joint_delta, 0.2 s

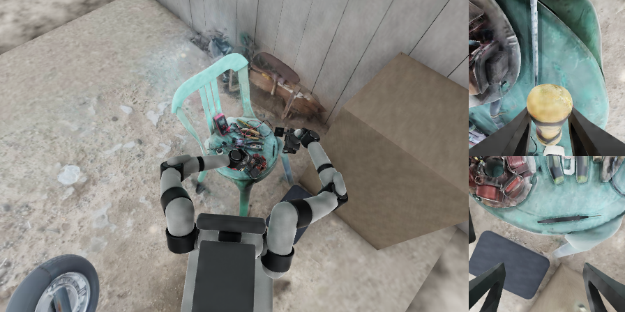R joints -45 45 -41 -80 -2 21 -71, 543 -231 128, 6 34 -94, 99 -15 1, 69. L joints -53 17 -78 -87 -36 26 -71, 450 -6 50, 12 9 -99, -75 66 -3, 33. Camera -173 -9 1319, 47 2 -88, 9 -100 2

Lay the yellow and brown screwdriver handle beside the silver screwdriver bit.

R500500500500500500500501 L514481483468511622480494
